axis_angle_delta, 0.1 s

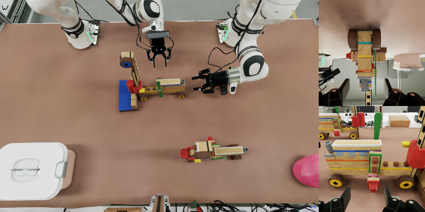R 277 16 118, 86 8 -51, 10 -100 0, 64. L 398 200 125, 7 -96 -25, 100 7 2, 64. Camera 830 28 933, -35 -2 -94, 0 100 -2

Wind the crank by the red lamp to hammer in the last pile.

right position: -1.9 -1.0 3.1; rotation: -0.44 -0.21 -0.87 2.2; gripper: 6.4
left position: -0.9 2.3 3.4; rotation: 0.03 0.88 -0.48 1.4
